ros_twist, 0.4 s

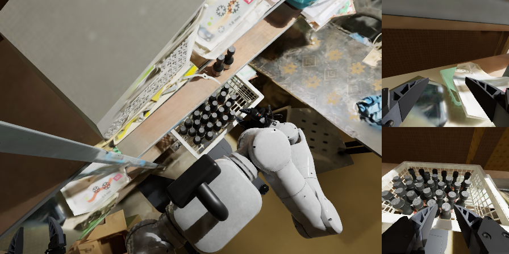R 126 -357 -150, 80 13 -59, 16 -99 0, 36. L 255 424 201, 90 -34 -26, -35 -94 -1, 90. Camera 87 -11 858, 15 -13 -98, -66 -76 0

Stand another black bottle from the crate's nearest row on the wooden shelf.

right_twist: {linear: {x: 0.047, y: 0.002, z: -0.076}, angular: {x: -0.04, y: 0.42, z: -0.26}}
right_gripper: {position: 0.037}
left_twist: {linear: {x: 0.000, y: 0.000, z: 0.000}, angular: {x: 0.00, y: 0.00, z: 0.00}}
left_gripper: {position: 0.090}
